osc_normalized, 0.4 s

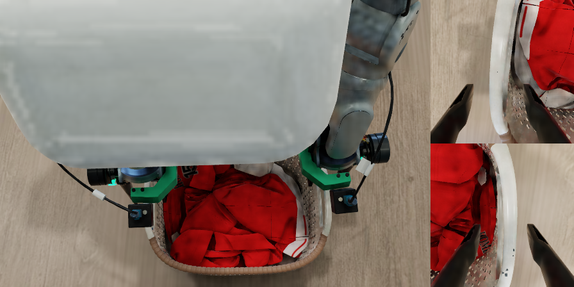R 124 -81 145, 28 3 -96, 6 -100 -1, 40. L 91 197 151, 20 7 -98, 12 -99 -5, 40. Camera 338 28 966, -35 -1 -94, -2 100 0

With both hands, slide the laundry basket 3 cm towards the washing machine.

[0.002, 0.000, 0.263, 0.000, 0.000, 0.000, -1.00, 0.004, -0.014, 0.261, 0.000, 0.000, 0.000, -1.00]
